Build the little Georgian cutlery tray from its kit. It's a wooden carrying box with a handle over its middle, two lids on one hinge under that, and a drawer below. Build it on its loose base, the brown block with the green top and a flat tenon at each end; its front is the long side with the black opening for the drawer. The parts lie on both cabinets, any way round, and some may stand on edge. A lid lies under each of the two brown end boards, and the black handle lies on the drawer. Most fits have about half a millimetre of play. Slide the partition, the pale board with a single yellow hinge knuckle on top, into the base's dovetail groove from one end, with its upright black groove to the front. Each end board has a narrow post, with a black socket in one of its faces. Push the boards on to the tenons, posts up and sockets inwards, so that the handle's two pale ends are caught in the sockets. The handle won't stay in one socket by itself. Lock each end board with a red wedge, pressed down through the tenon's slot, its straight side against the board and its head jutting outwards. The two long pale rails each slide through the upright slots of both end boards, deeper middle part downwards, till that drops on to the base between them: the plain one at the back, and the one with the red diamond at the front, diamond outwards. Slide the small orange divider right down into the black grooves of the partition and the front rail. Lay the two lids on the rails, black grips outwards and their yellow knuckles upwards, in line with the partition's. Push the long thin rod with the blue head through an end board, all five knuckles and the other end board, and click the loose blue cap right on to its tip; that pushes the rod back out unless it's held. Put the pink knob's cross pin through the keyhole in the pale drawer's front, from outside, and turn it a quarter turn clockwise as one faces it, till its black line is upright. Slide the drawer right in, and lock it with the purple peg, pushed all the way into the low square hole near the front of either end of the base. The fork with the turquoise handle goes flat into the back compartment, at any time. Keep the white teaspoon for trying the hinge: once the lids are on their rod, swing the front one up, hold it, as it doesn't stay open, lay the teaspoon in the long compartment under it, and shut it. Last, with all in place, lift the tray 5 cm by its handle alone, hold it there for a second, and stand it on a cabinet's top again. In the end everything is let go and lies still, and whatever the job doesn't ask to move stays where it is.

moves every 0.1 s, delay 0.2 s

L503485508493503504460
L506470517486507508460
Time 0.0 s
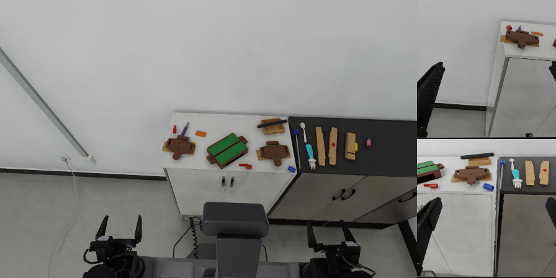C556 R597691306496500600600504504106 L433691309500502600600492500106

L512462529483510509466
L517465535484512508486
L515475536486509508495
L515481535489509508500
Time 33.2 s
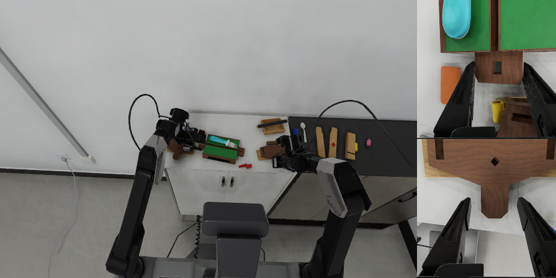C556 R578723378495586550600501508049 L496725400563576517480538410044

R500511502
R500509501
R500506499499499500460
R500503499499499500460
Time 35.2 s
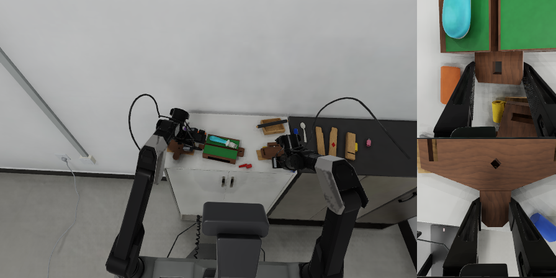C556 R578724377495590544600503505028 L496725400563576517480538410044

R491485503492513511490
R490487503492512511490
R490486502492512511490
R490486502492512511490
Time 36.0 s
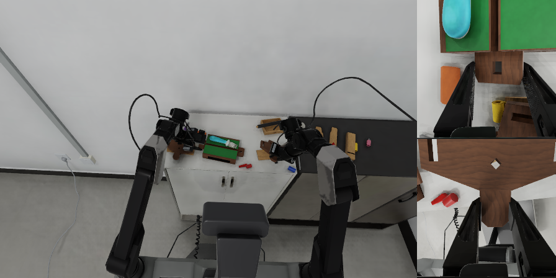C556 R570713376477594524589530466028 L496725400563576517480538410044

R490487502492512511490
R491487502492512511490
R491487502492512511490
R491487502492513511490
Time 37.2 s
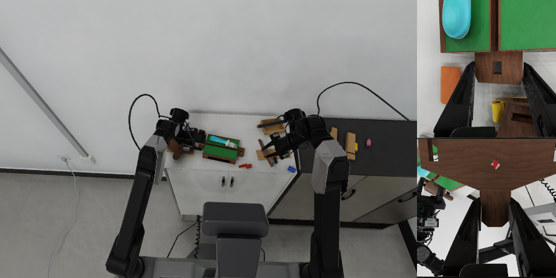C556 R558703376441581507537535414028 L496725400563576517480538410044

R492489504492512511490
R492490504493512511490
R492490505493513511490
R491491506493513511490
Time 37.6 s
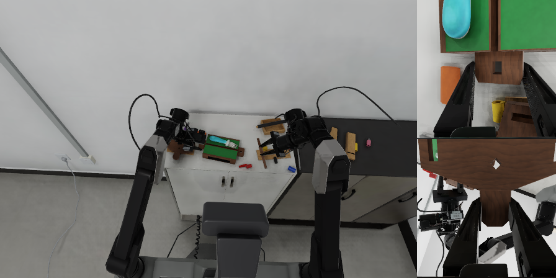C556 R554701378431572507516526405028 L496725400563576517480538410044

R491492507493512511490
R491497511493511511490
R492502515492511511490
R495502511496507506490
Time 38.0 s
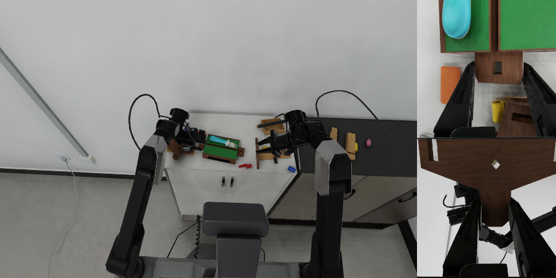C556 R550701381422561512495513401028 L496725400563576517480538410044

R495503509497506505490
R494502509496507506490
R493501509497506507490
R494499506499504505490
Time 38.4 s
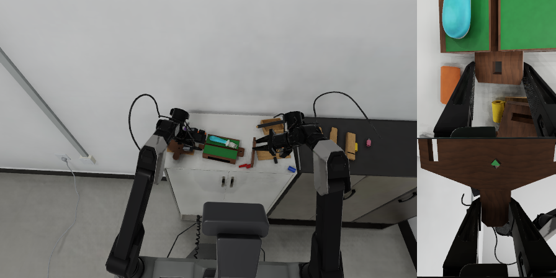C556 R548703385418554516482502402028 L496725400563576517480538410044

R493497503
R492496501
R491495501
R489496501
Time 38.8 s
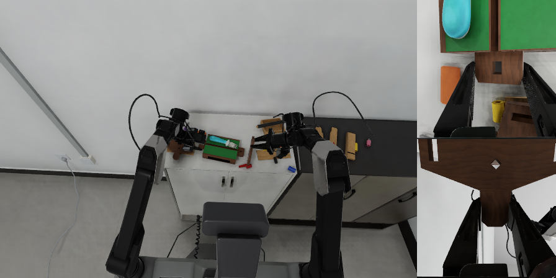C556 R547704388415550519476497403028 L496725400563576517480538410044

R489496501
R491497501
R494497500
R496497500
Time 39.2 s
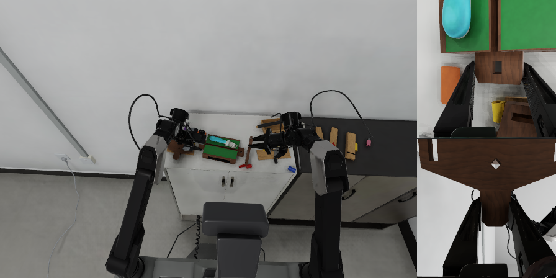C556 R545704388415550519476497403028 L496725400563576517480538410044

R497497499
R497497499
R497497499
R497496499
R498496500
R499498500
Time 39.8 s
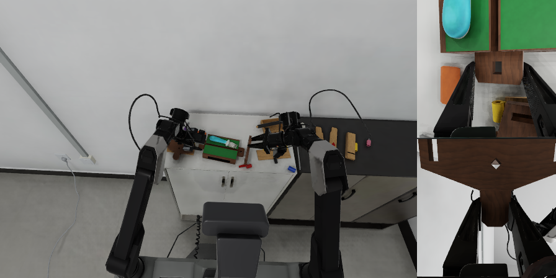C556 R544704389416550519477498403028 L496725400563576517480538410044

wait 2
R498499501
R497499501501500500490
R496499501
R496499501
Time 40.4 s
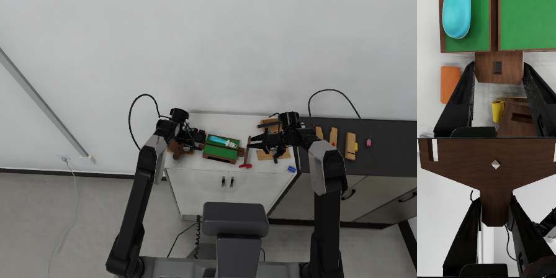C556 R543704389416550519477498403028 L496725400563576517480538410044

R497499501
R497499502
R495499502
R493500502
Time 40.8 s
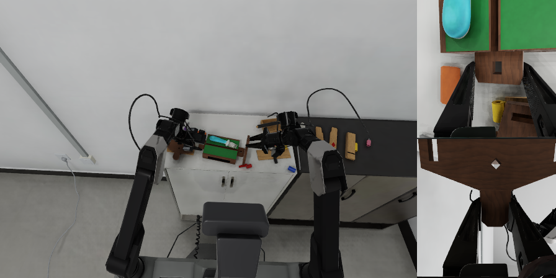C556 R542703389416550519477498403028 L496725400563576517480538410044

R493500502
R493499502
R492499502
R491499501
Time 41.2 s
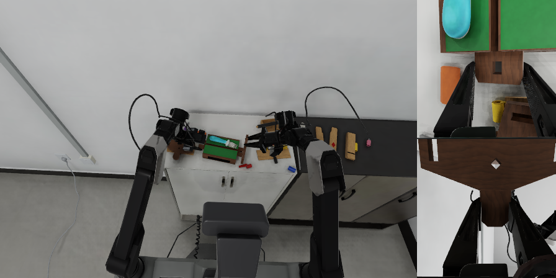C556 R540703389416551520476498403028 L496725400563576517480538410044

R491499501
R490499501
R489499501
R489499501
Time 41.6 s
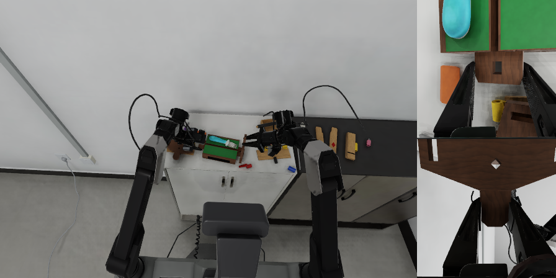C556 R538703390416551520476498403028 L495725400563576517480537409044

R490499500
R492499499
R494499499 L502500500
R495499499
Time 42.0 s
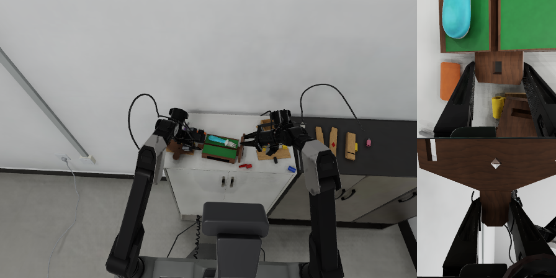C556 R536703391417551521475499403028 L495725401563576518480537409044

R495499499
R500500500500500500490
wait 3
R497500500500499503490
R494499500501499505490
R491497499502498507490
R490497498502498507490 L503500499
R500500500500500500490 L504500498
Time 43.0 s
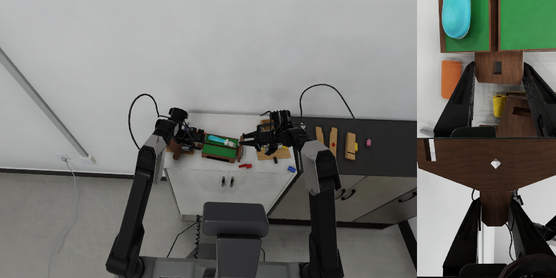C556 R535703392415548521476499403028 L494725401562576519481538409044

R500500500500500500490 L504500497
L504500497
L503500498
L503500498
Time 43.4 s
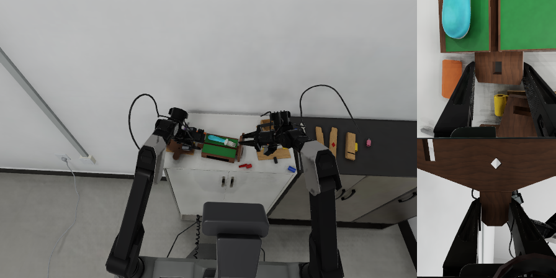C556 R535703392414546522475500403028 L494725402562576519481538410044

L503500498
L503500498499500499514
L503500498499500499511
L503500497500501499510
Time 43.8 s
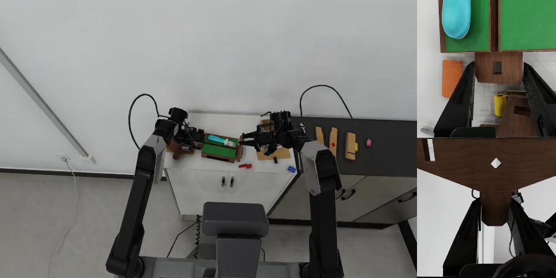C556 R535703392414546522475500403028 L494725402562576519481538410044

L497499501
L497499501
L497499501
L497499501
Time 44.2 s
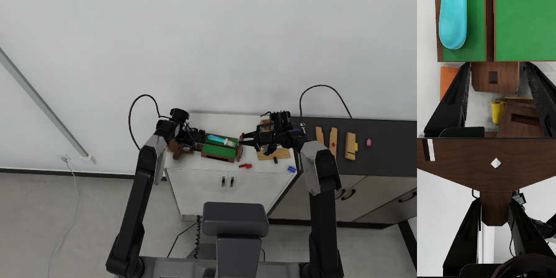C556 R535703392414545522475500403028 L496726400563575517480538409053

L497500501
L498500501
L498500501
L498500501
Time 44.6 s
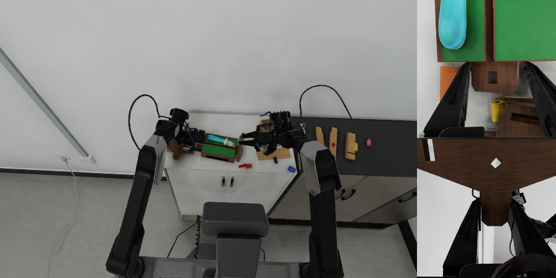C556 R535703392413545522476500403028 L496726400563575517480538410054

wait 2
R501499500501499503490
R503497500501499505490
R505498500501499506490
R508498501501500506490
R509498501501500506490
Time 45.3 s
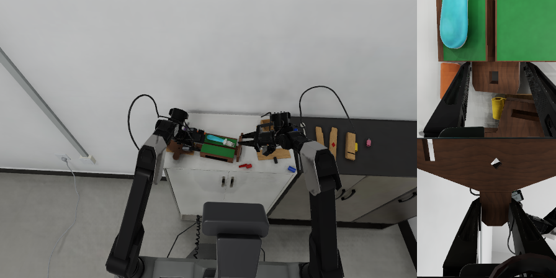C556 R534703392411541520477499403028 L495726401563576518480538410054

R510498501501500506490
R508498501500500503490
R507498502
R506499503
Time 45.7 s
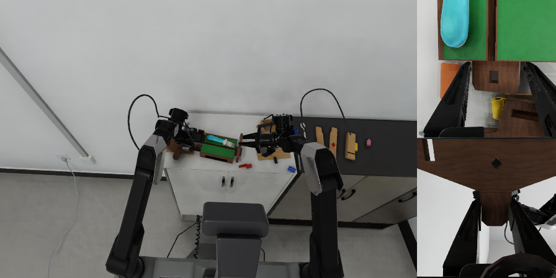C556 R535703391407533518480499402028 L495726401563576518480538410054

R506500503
R506500503
R505500503
R504499502
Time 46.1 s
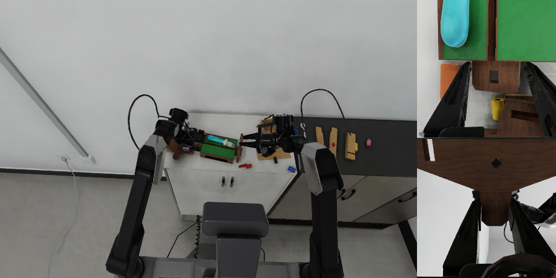C556 R535703391407533518481499402028 L495726401563576518480538410054

R503499502
R502499501
hold
hold
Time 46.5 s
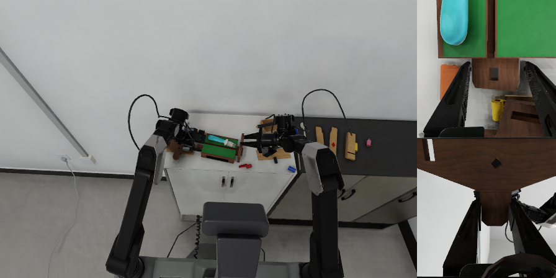C556 R536703391408533519480498402028 L495726401563576518480538410054

hold
R497500501
R494500502
R492501502
R490501501
R489501501
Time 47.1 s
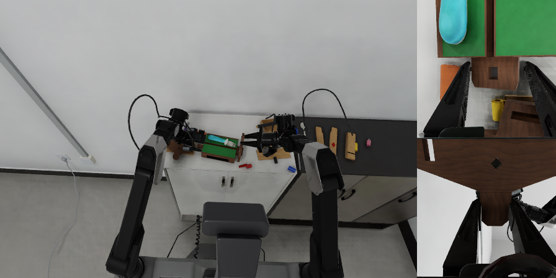C556 R536703392408534520478497402028 L495726401563576518480538410054

R489501500
R490501499
R492501498
R493501498
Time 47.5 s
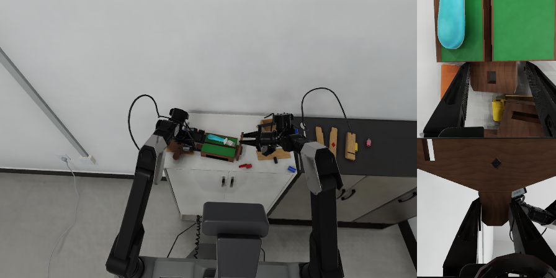C556 R535703393408534521477498403028 L495725401563575518480538410054

R493501497
R493501497
R494501497
R495501498
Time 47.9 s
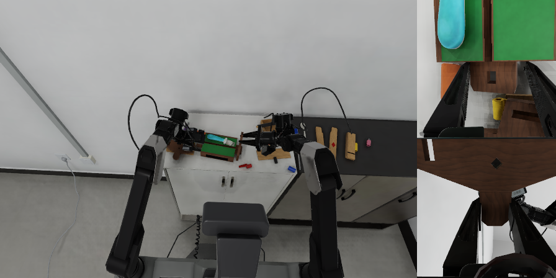C556 R535703393408534521477498403028 L495725401563576518480538410054

R497501498
R498500498
R498500498
R499501498
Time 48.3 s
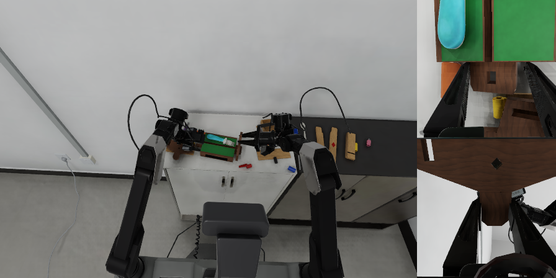C556 R534703393408534520478499402028 L495725401563576518481538410054

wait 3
R500500500500500500514
R500500500500500500509
R500500500500500500507
R505501504
R505501504 L498500501
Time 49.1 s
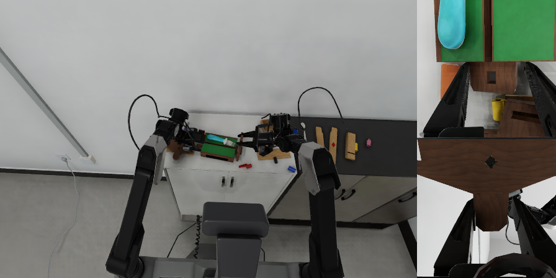C556 R532702392407533518480498402037 L495725401563575518480538410054

R504501503
R503501502 L498500501
R503500502
R502500502
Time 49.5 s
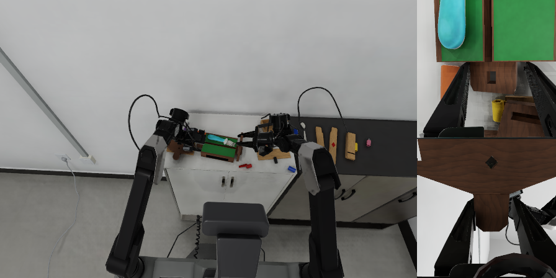C556 R532703392407533518480498402037 L496725401563575518480538410054

hold
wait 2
R501503501501500500500
R501506502
R501505502
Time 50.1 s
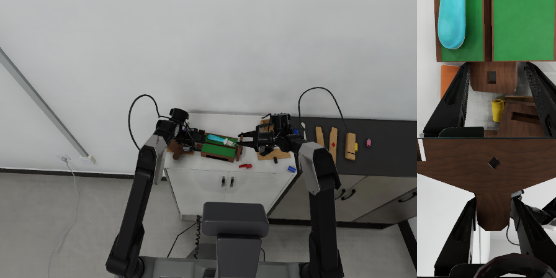C556 R533703392408533519480498402037 L496725401563575518480538410054

R500504501
R500503500
hold
hold
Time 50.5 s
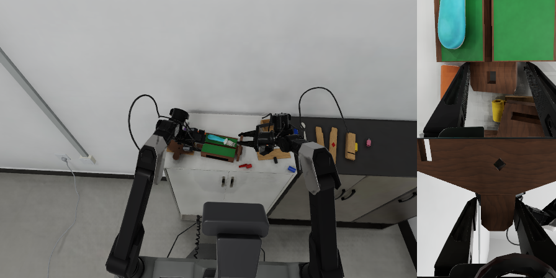C556 R533703393408533520479500402037 L496725401563575518480538410054

hold
R497500499
R494499497500499500500
R493499497
R495499498
R496499498
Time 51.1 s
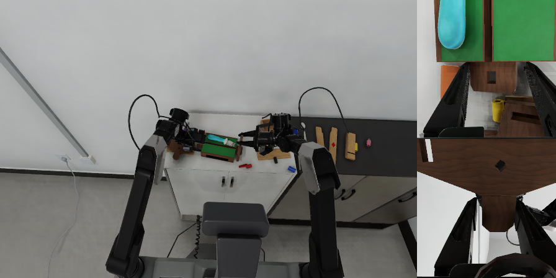C556 R533703393408533520479500402037 L496725401563575518480538410054

R496500498
R497500498
R497500498
hold
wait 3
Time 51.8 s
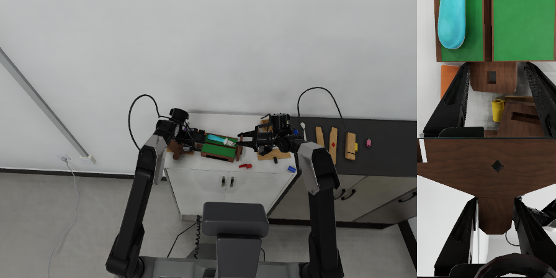C556 R532703393407533519480500402037 L496725401563575518480538410054

R500500500500499500463
R500500500500499500463
R500501500500500500473
R500501500500500500473
R500500500500500500472
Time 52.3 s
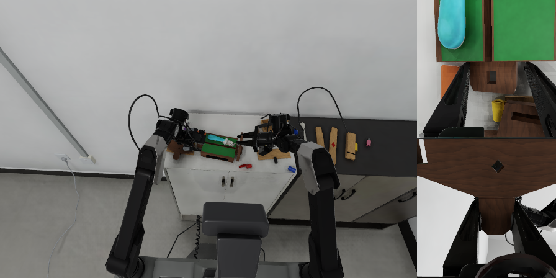C556 R532703393407533519480500402028 L496725401563575518480538410054

R498499501
R495498502
R494499501
R493499501
R493499502
R495500501
